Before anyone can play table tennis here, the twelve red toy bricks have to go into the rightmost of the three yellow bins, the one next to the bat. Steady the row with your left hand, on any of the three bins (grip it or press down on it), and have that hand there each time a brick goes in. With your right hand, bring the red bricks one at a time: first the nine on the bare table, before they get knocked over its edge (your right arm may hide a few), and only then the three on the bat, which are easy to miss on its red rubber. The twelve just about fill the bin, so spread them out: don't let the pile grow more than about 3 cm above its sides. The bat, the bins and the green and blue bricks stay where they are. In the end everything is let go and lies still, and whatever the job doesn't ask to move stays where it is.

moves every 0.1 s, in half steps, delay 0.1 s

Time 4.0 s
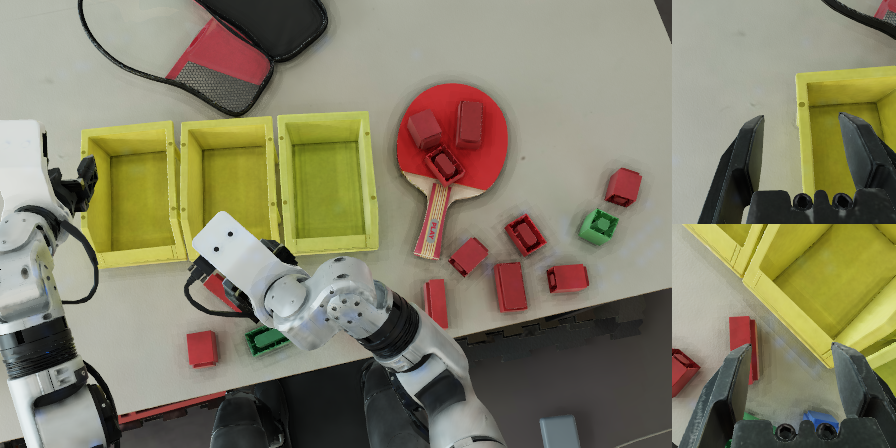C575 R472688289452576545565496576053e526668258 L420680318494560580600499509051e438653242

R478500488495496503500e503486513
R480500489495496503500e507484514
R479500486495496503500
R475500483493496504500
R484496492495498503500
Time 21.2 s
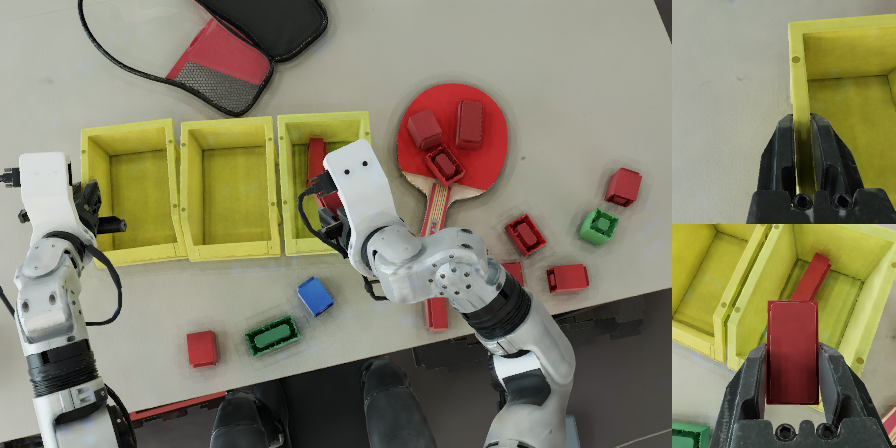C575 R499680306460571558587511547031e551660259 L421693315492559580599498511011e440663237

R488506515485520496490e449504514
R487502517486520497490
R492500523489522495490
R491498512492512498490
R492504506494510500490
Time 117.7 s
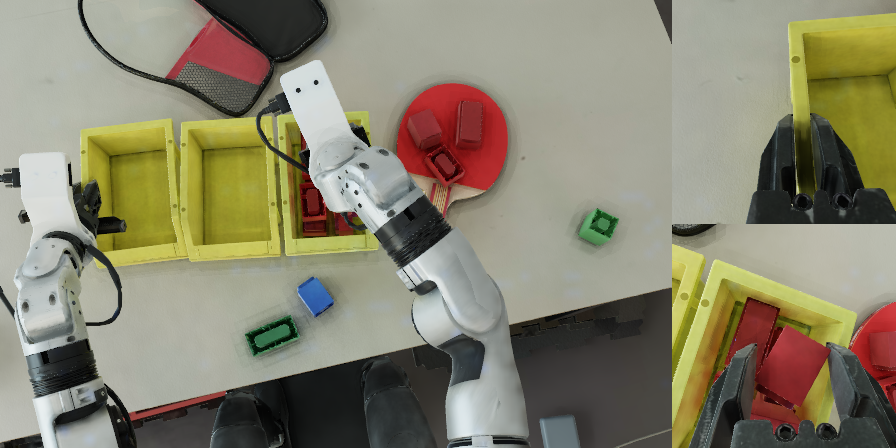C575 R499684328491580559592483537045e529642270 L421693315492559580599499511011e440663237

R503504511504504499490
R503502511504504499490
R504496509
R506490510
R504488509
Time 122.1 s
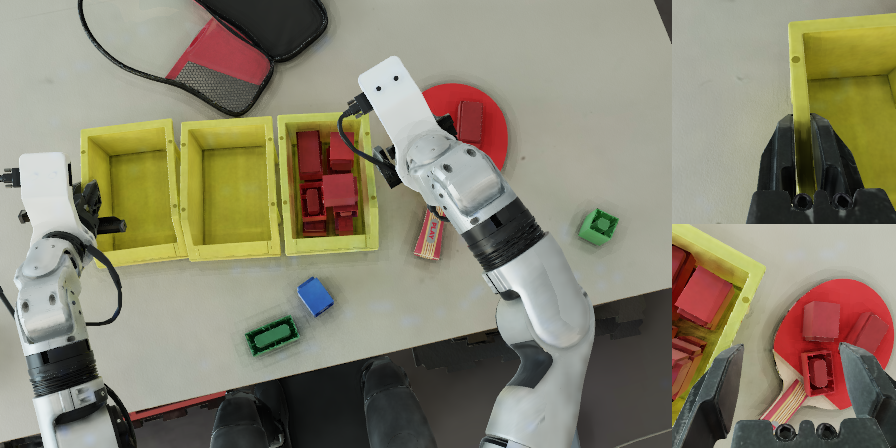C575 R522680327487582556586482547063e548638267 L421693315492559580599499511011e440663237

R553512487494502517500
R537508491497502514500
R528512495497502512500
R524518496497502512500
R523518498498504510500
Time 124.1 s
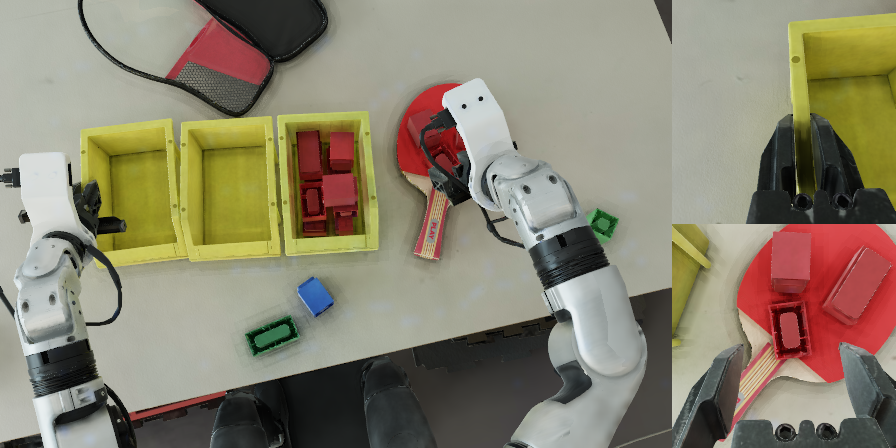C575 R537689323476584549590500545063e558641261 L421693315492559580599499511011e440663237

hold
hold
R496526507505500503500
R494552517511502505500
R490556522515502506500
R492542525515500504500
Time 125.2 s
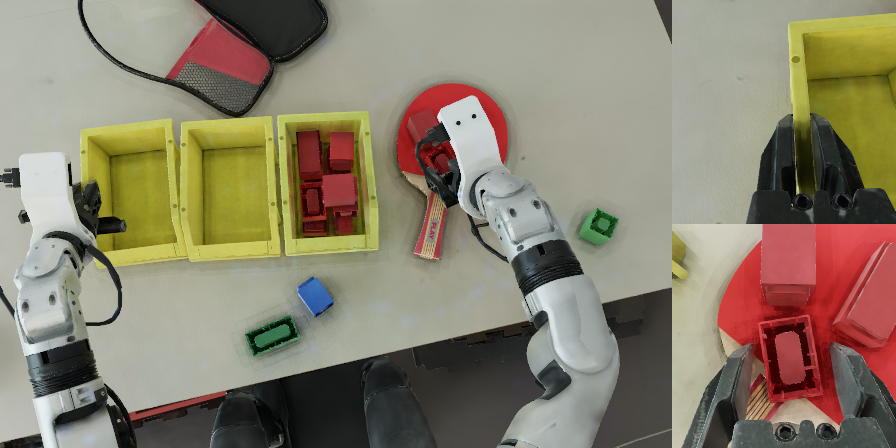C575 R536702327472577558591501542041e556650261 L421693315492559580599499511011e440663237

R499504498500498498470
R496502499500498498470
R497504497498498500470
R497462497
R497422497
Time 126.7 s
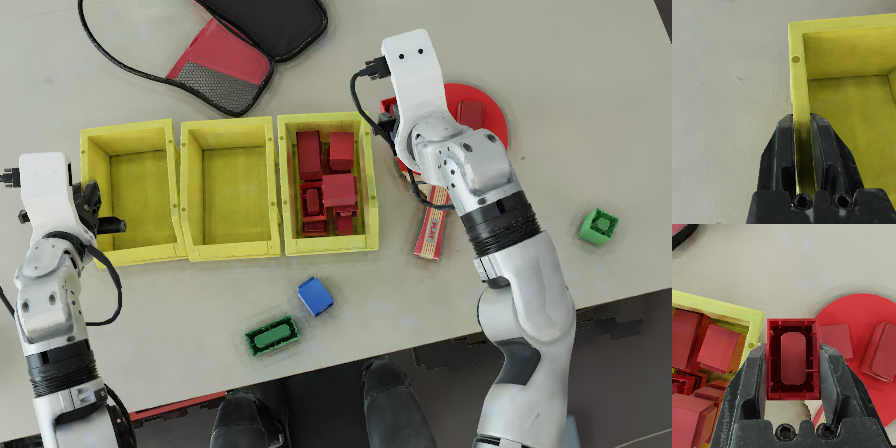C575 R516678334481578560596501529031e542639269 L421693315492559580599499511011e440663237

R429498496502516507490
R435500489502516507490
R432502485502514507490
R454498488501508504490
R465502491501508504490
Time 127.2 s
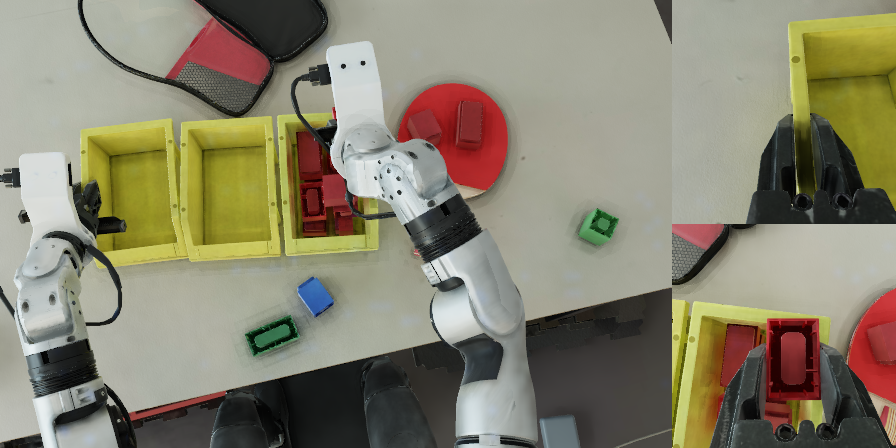C575 R502680332486577562598503518031e533643270 L421693315492559580599499511011e440663237

R471510491501508504490
R468512490501506504490
R471506491503504505490
R477504494503504503490e486520497
R477504494
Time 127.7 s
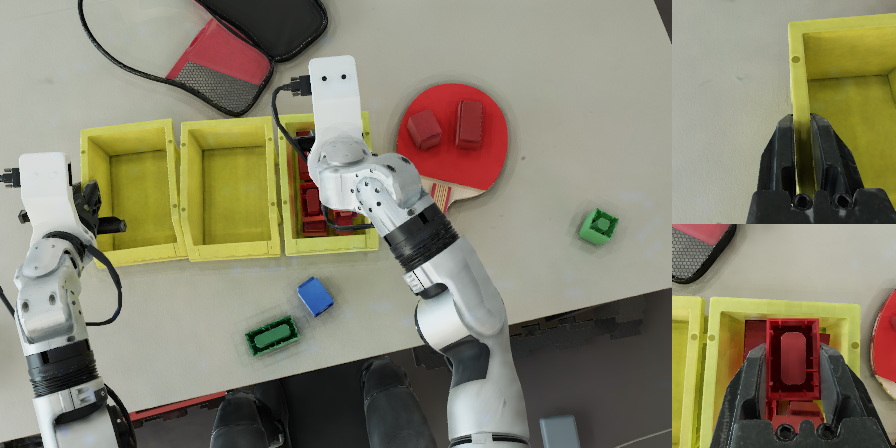C575 R498683330489577562599504512031e530647269 L421693315492559580599499511011e440663237

R481500495503502503490
R486500497502504500490
R483500496
R484498498
R491494502
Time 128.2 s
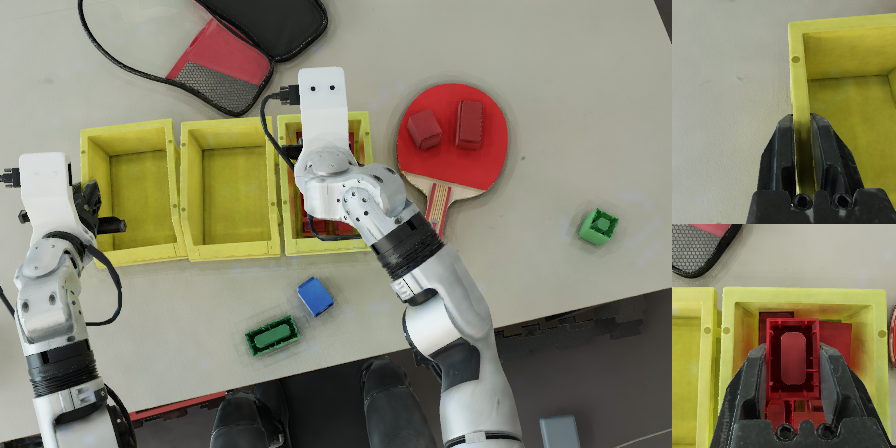C575 R495685328490578562599506510031e528649268 L421693315492559580599499511011e440663237

R494494500
R494492500
R492492500
R492492500
R494494500
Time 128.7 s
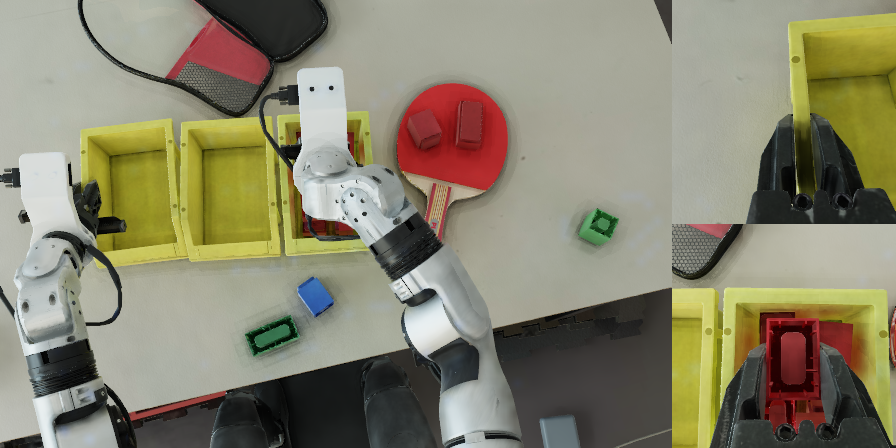C575 R494685328490577562599505509031e528650268 L421693315492559580599499511011e440663237

R496496501
R496496501
R498496501
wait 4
R498508501501504502490
R496516501
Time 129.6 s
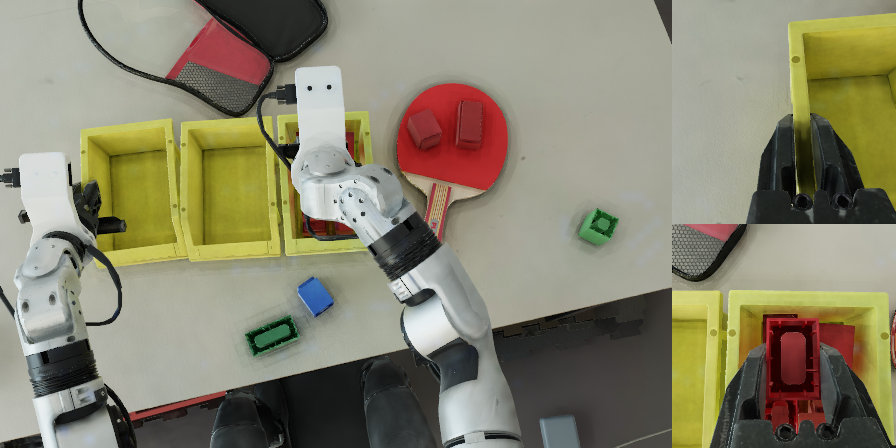C575 R494685328490577563599506510031e527649268 L421693315492559580599499511011e440663237

R494520500501506504490
R498520500
R500520500
R502522500
R502526499
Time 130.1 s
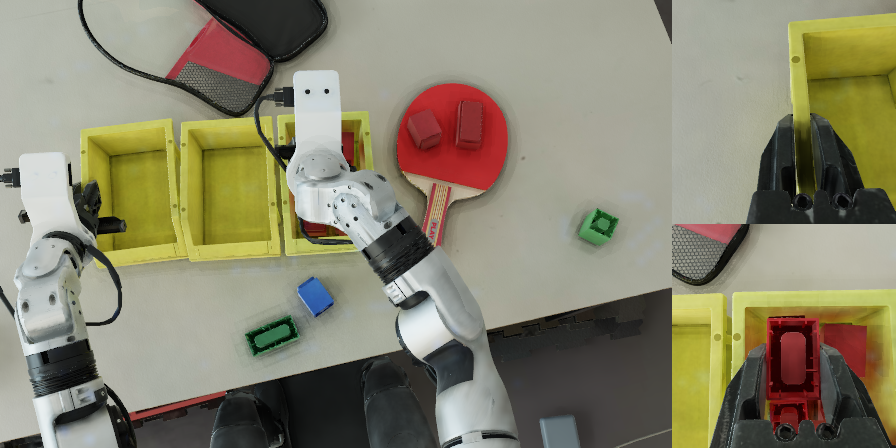C575 R492687329489576564599508507031e526651268 L421693315492559580599499511011e440663237

R502520499
R502514499498502500514
R503510497498502500509
R502506499498502500507
R502504499
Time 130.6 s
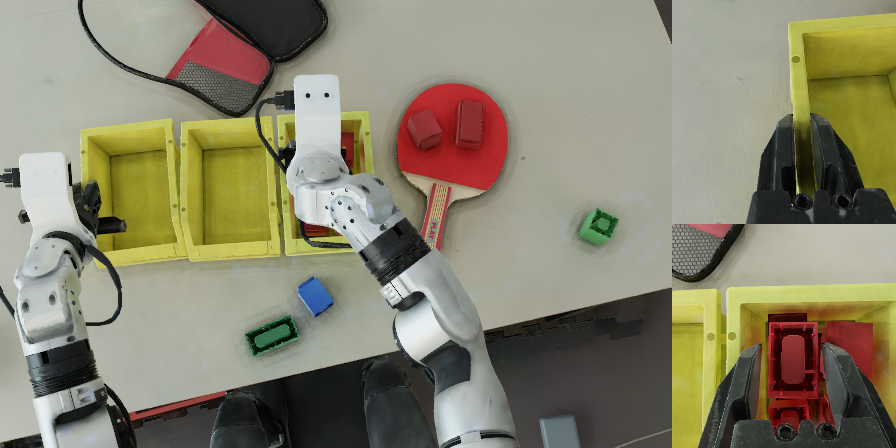C575 R492689329490576564599508507039e526651267 L421693315492559580599499511011e440663237

R502506499
hold
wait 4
R506458500504494499500
R512414501511488499500
R534416503513484499516
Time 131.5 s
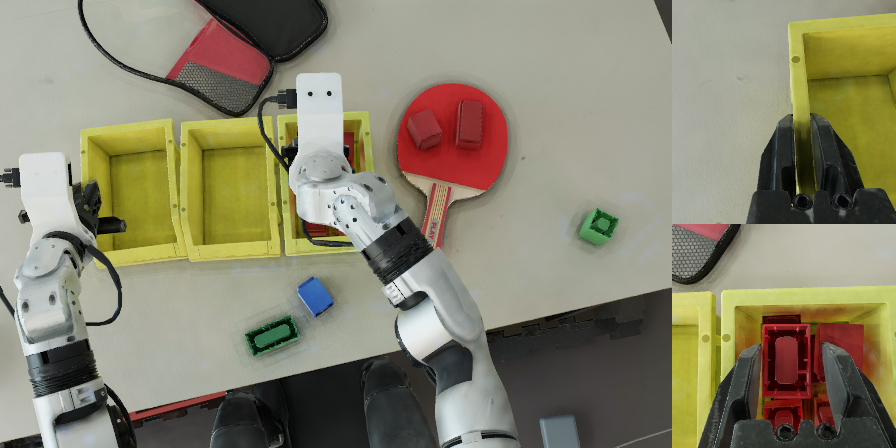C575 R493688329491576564600507506039e526651267 L421693315492559580599499511011e440663237

R551444503513482499516
R561468505511484499509
R561490503508486500500
R563504504508488502500
R571512506508490500500
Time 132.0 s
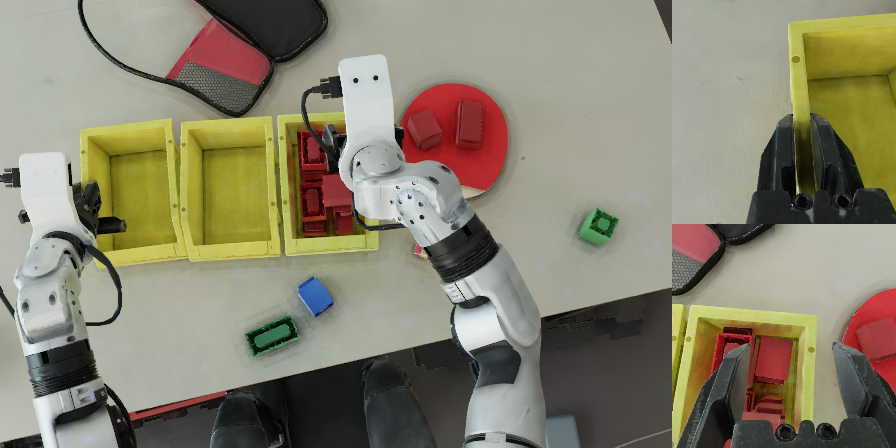C575 R507678330486571569599503517054e541649267 L421693315492559580599499511011e440663237

R574512509508490500500
R570514510508490500500
R565514511508492500500
R547508508506494500500
R537512508506496500500
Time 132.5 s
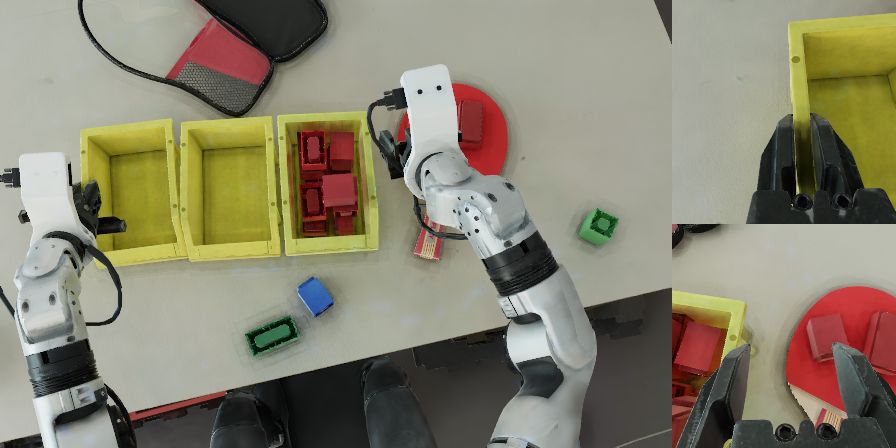C575 R523682332482568571597502523054e553651263 L421693315492559580599499511011e440663237

R531516506506496500500
R531520506506498500500
R530514506506498500500
R526512505
R524508504
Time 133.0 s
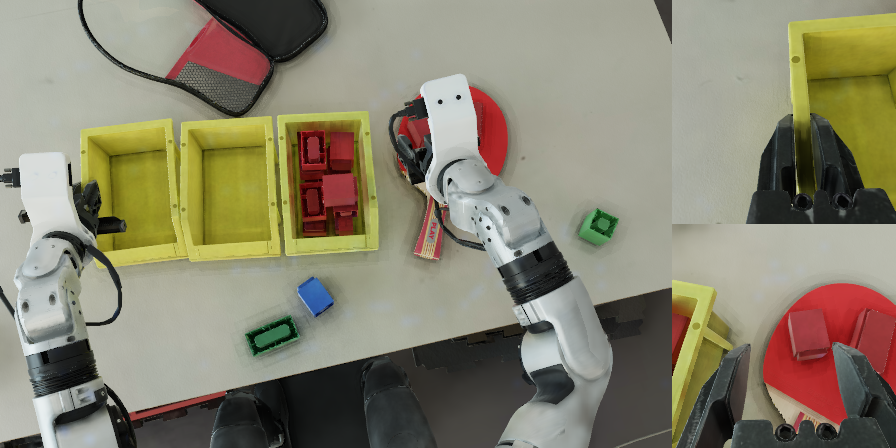C575 R528686332479565573596501527054e556652261 L421693315492559580599499511011e440663237

R521508505502500499500
R522508504
R524510504502500499500
R522508504
R517502504
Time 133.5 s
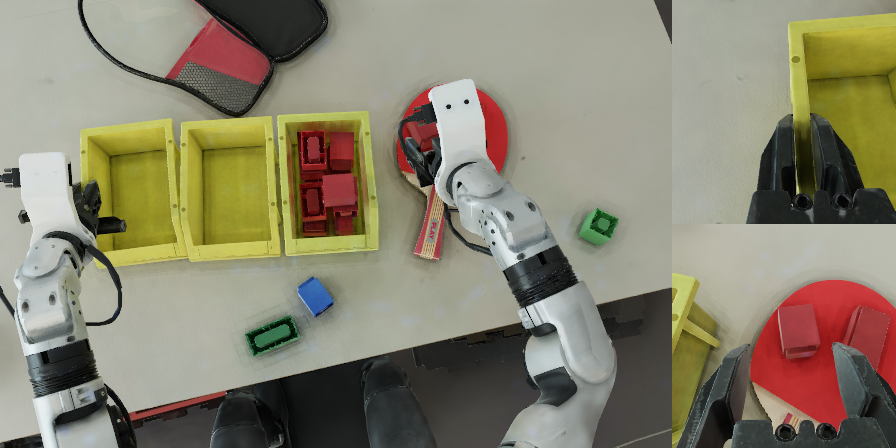C575 R530688332478565573596500529054e557652260 L421693315492559580599499511011e440663237

R514500502
R512498501
R510498501
R508496502
R508496502
R508498502
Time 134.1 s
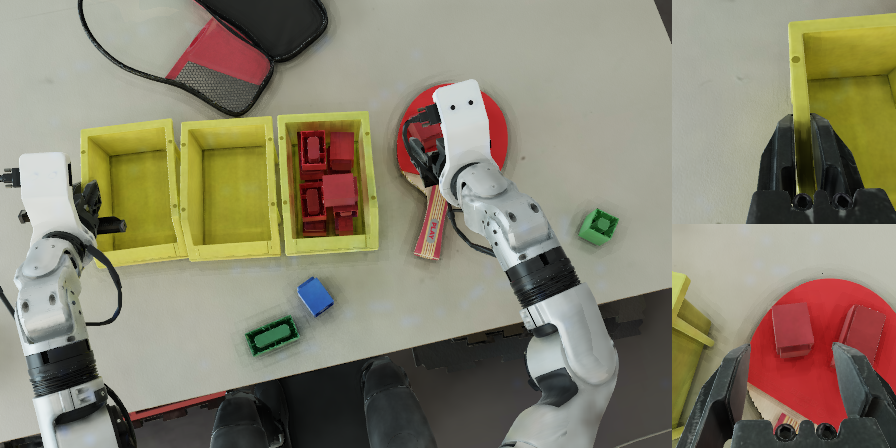C575 R531689333478564573596500529054e557652259 L421693315492559580599499511011e440663237

R506498501
R504498501
hold
hold
hold
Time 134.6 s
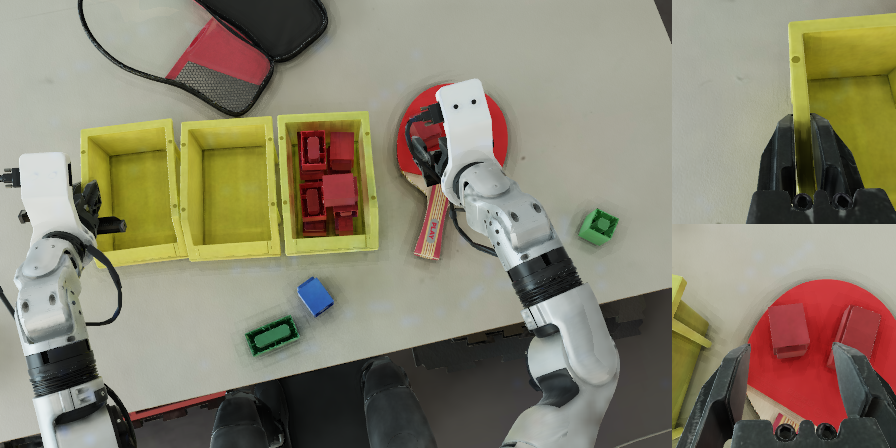C575 R532689333478564574596500528054e557652260 L421693315492559580599499511011e440663237

hold
R497522512502498500493
R494542523502496500493
R494552525
R496542524
R497532520
R495530519500496498500
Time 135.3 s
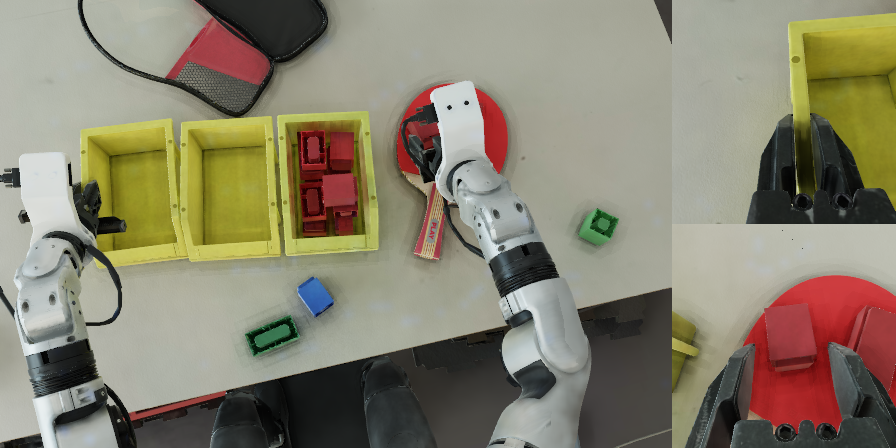C575 R531697337477563574596501529048e552655262 L421693315492559580599499511011e440663237

R497518512500496498460
R499508506499498496460
R500500502501498496467
R496500501500498498469
R492498500500496498469
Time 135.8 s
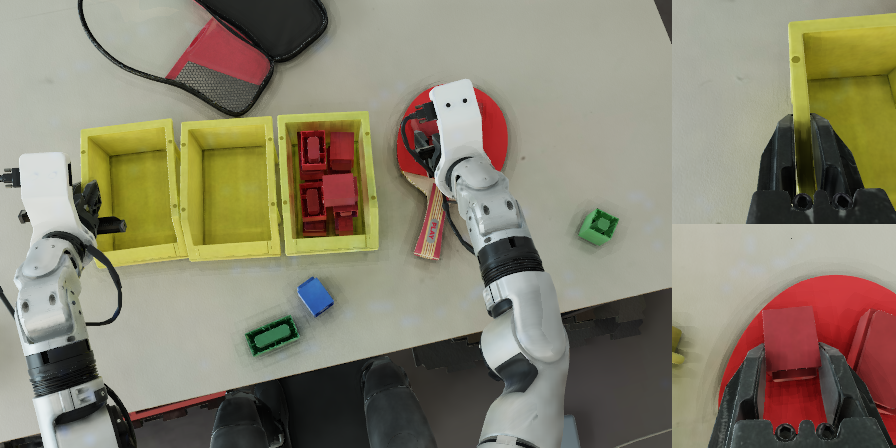C575 R531700339477563574596501529032e547655263 L421693315492559580599499511011e440663237

R494500500500496498469
R494472500504498499490
R494444500510500502490
R488420499515502506490
R482414497516504508490
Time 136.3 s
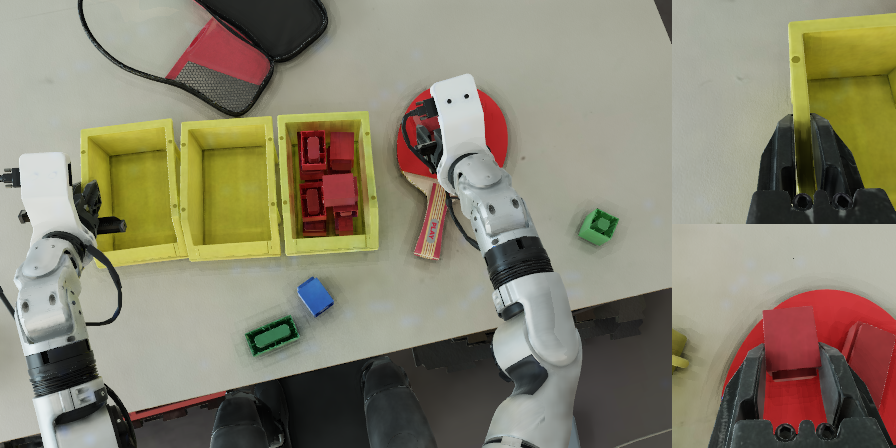C575 R532694339477561576595498530032e550654263 L421693315492559580599499511011e440663237

R464408497518508509490
R450406495522512512490
R433432487514514510490
R426456481509516506490
R429478478503514505490
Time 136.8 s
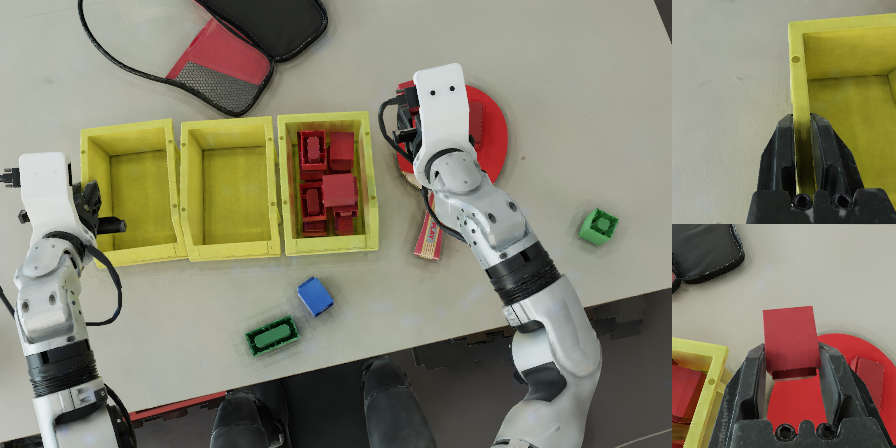C575 R522678338481549585597498522032e553653262 L421693315492559580599499511011e440663237

R431484472495512503490
R438490468487512501490
R439498464484510500490
R461498474485508500490
R470504480489506501490
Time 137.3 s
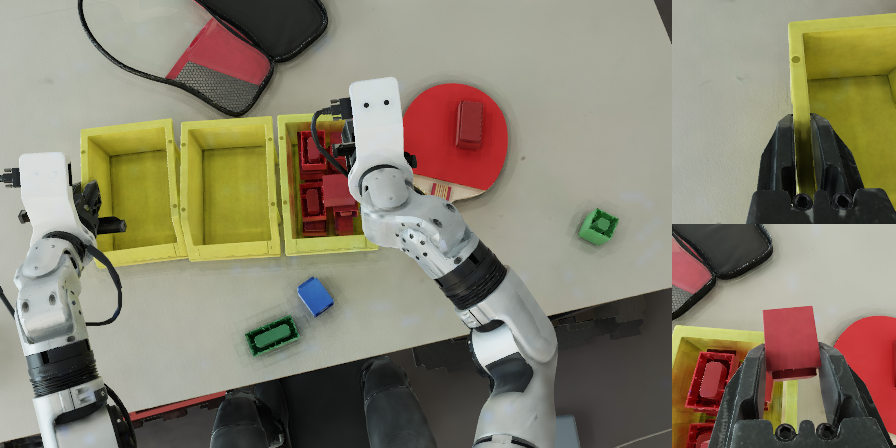C575 R508676332489555583599499514032e544656264 L421693315492559580599499511011e440663237

R475510483490506499490e471514501
R475514483492506500490e471516499
R483510487494506500490
R494508492496506499490
R490508491494504500490
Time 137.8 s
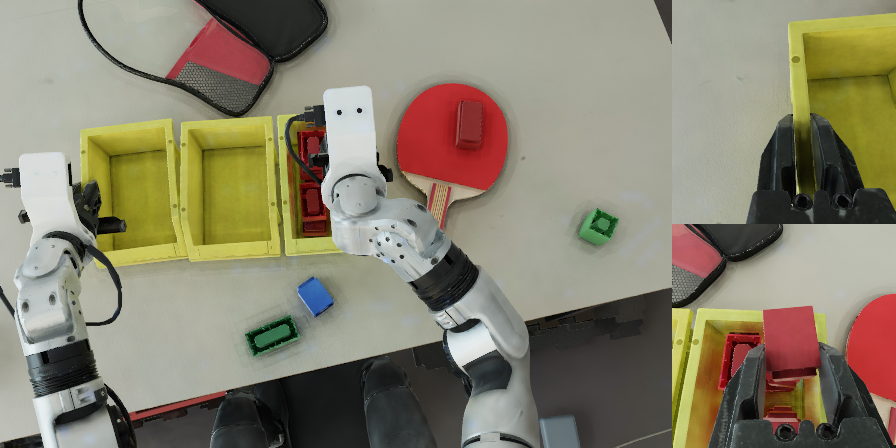C575 R503679328493560580599499510032e539658264 L421693315492559580599499511011e440663237

R488508491494504500490
R485508492493502502490
R484506492
R487502495
R491498496
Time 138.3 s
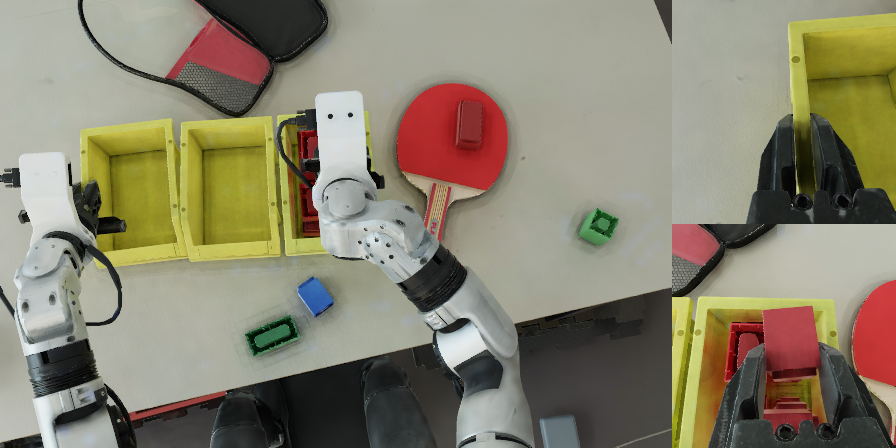C575 R501681327495563578600498508032e537659264 L421693315492559580599499511011e440663237

R494496499
R494496499
R494498499
R494498499
R494496499
R496496499
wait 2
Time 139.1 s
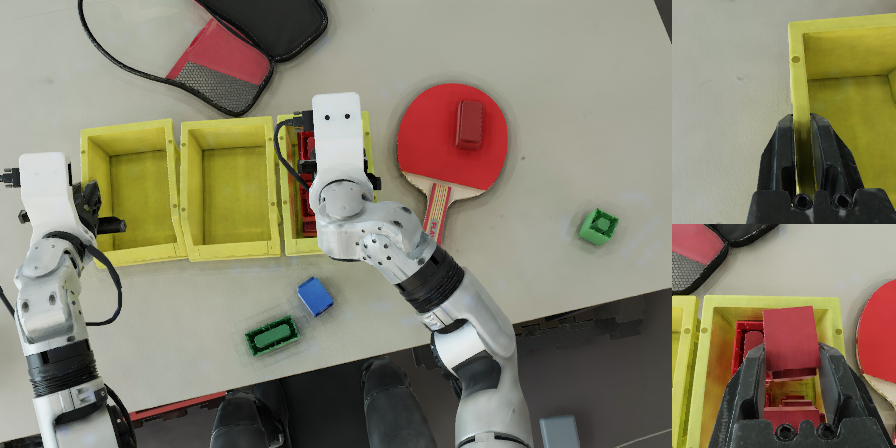C575 R500681326494563577600499508032e536659264 L421693315492559580599499511011e440663237

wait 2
R504508501500506500490
R508514502500508500490
R511518505500510500490
R515518504499510496490
R510520502499506496490
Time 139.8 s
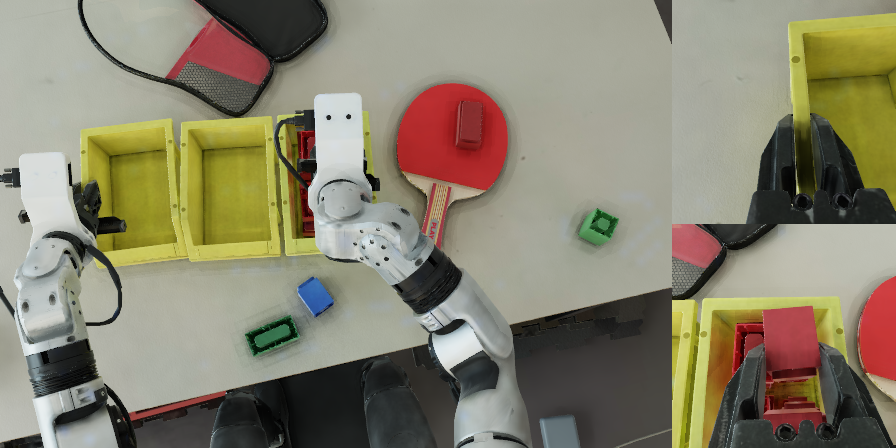C575 R500682327495563578600501505032e536659264 L421693315492559580599499511011e440663237

R508524500
R508526500
R506520500
R504514499499502498521
R504510499499502498521
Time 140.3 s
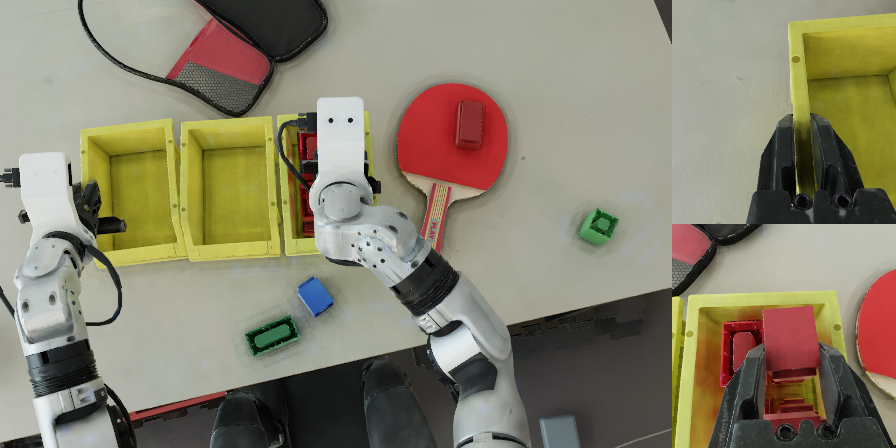C575 R501684327498563578600500502033e535661264 L421693315492559580599499511011e440663237

R504510499499502498517
R506508500
R504508499
R504506499
R502504499
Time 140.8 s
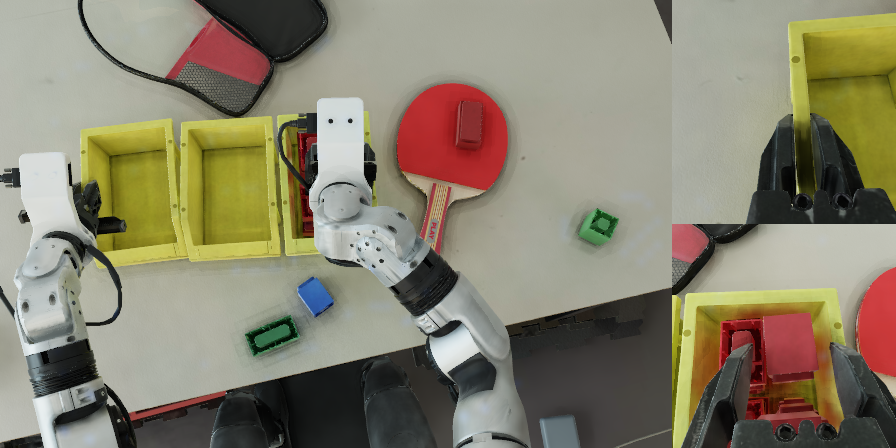C575 R502685327499563578600500502051e535661263 L421693315492559580599499511011e440663237

hold
hold
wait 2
R508456502
R516412502
R538426504499502504508
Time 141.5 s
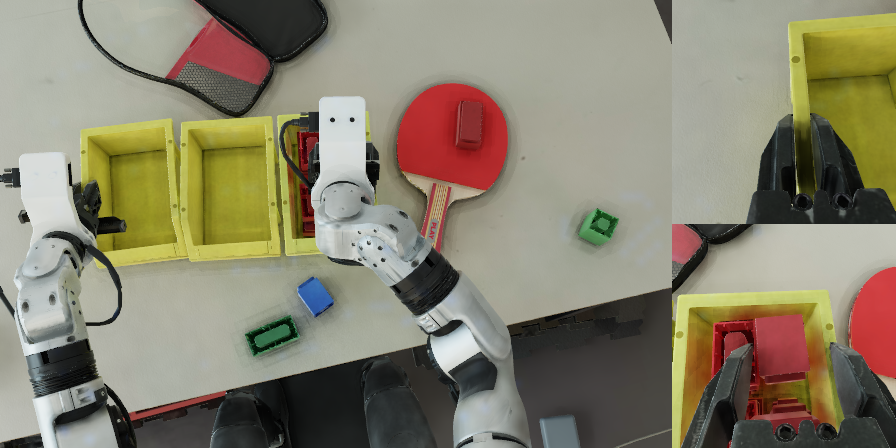C575 R503682327501563578600498501051e536660264 L421693315492559580599499511011e440663237

R561466505499504504508
R573496506
R569512505501504502500
R566522507501504504500
R568528509501504504500
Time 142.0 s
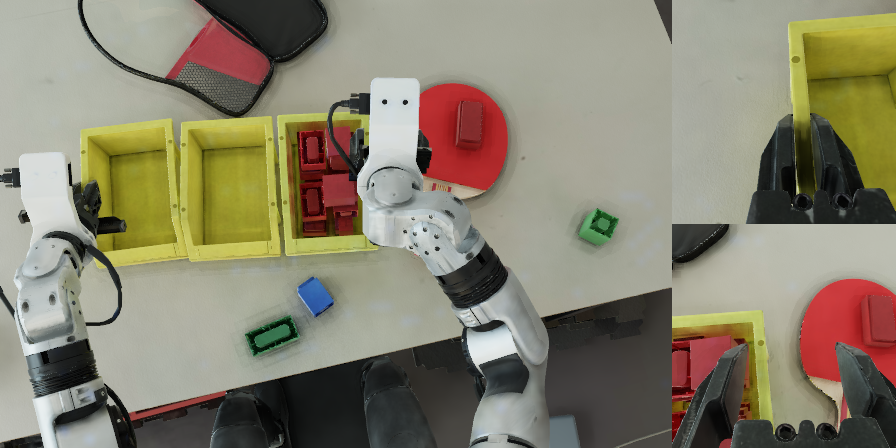C575 R517678328504564577600497497058e544657263 L421693315492559580599499511011e440663237

R547512510
R547514510503504503500
R557522511501506502500
R574526511502508500500
R553516510502506500500
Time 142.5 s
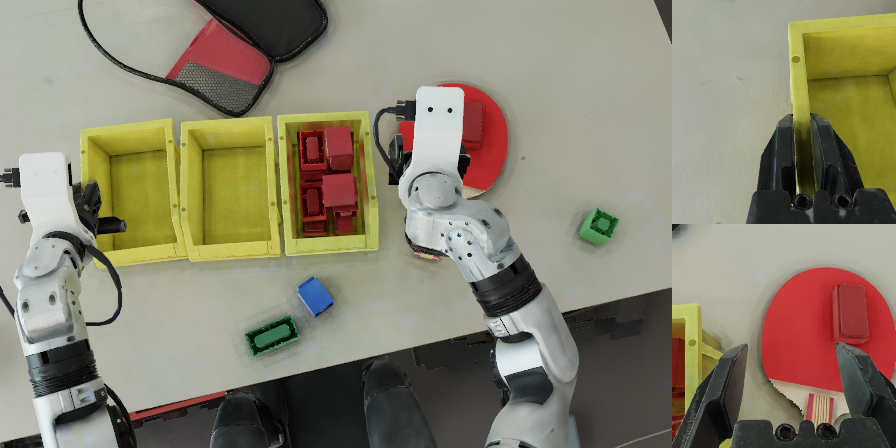C575 R528684329505564577600498495058e551659260 L421693315492559580599499511011e440663237

R545512510
R541512509
R544514507502504500500
R536510505
R530508506502504500500
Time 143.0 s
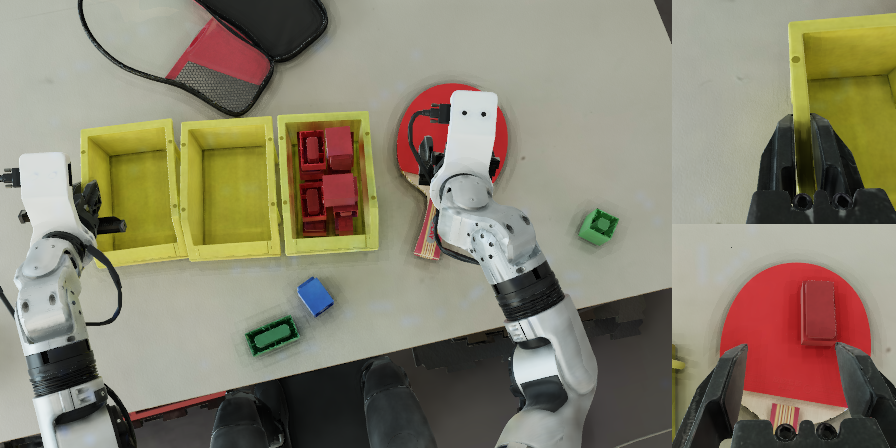C575 R538689331506564577600499493058e556659257 L421693315492559580599499511011e440663237

R528506505
R524506504
R524504502
R524504502
R524504504500504500500
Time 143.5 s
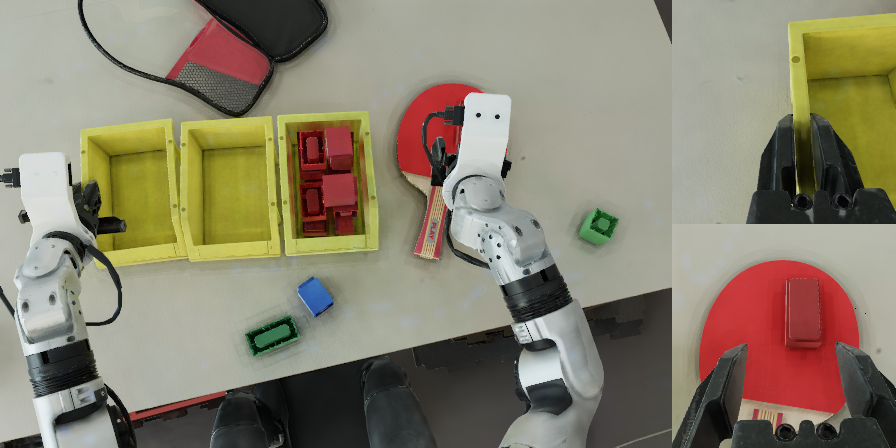C575 R542691331507564577600499492058e557659257 L421693315492559580599499511011e440663237

R518502503
R514500502
R508494502
R508494502
R508494502
R508494502
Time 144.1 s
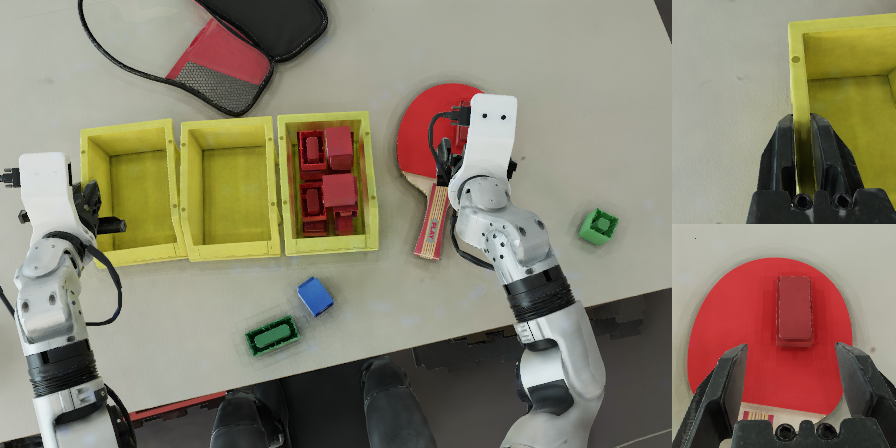C575 R544692331508564576600499491058e557659256 L421693315492559580599499511011e440663237

R506496501
hold
hold
hold
hold
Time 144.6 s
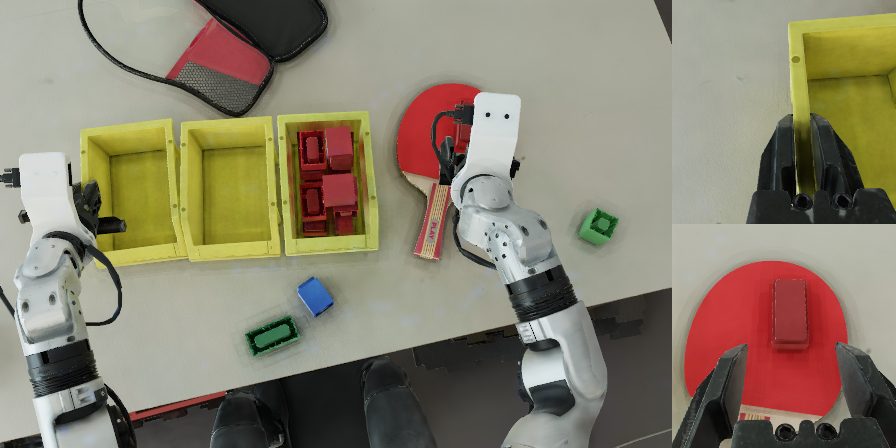C575 R545691331508564577600499490058e557659257 L421693315492559580599499511011e440663237

hold
R499516510
R501530521
R503540528
R503538528500502498500
R504534524
R503530521
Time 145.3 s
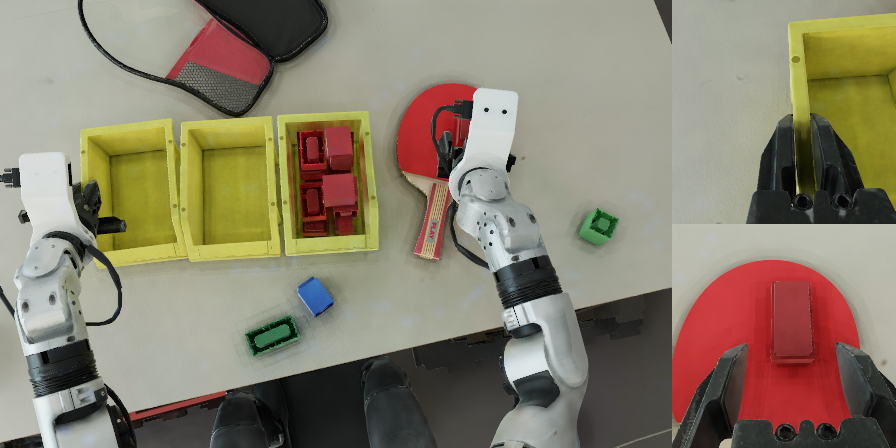C575 R545697336508564577599501489058e553659259 L421693315492559580599499511011e440663237

R502526517
R502524515
R499516510501498496460
R499508506501498496460
R495500503501498496460
